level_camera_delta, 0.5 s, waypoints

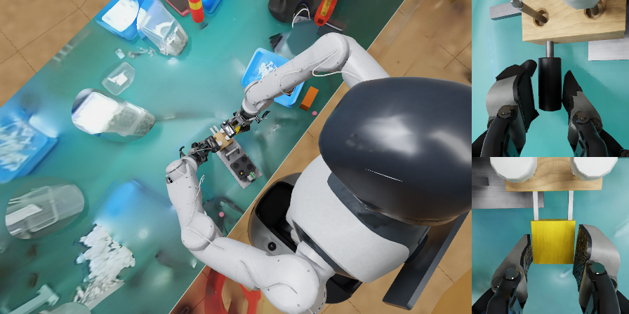R 12 1137 368, -34 91 -25, -60 0 80, 39. L -129 1152 287, 30 71 63, 54 42 -73, 22. Camera 1179, 1 98 20, 100 -1 0

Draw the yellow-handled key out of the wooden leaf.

R542499532500500500488 L500500500500500500485
